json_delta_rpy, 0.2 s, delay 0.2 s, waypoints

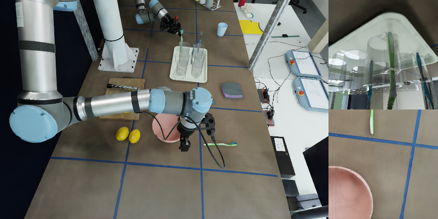R 456 -745 219, -13 3 -99, 12 -99 -5, 88. L 447 133 153, 69 -61 -39, 67 74 2, 5. Camera 403 -1121 985, -3 57 -82, 100 7 1

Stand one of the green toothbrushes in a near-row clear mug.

{"left": {"position": {"x": 0.0, "y": 0.1, "z": -4.8}, "rotation": {"roll": 0.2, "pitch": -0.2, "yaw": 0.1}, "grip": 0.00}}
